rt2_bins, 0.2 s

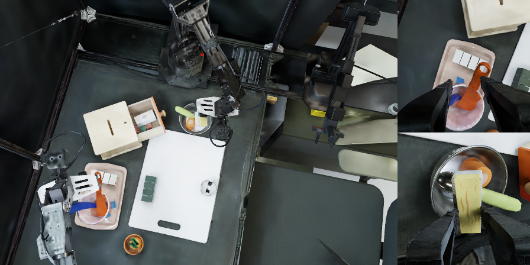R -108 -261 93, 40 9 -91, 88 23 41, 22. L 200 50 262, 17 -43 -89, -91 -41 2, 29. Camera -154 107 1286, 4 -24 -97, -98 -20 1

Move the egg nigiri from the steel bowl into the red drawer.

0 137 130 150 123 137 134 171 128 128 128 128 128 128 130
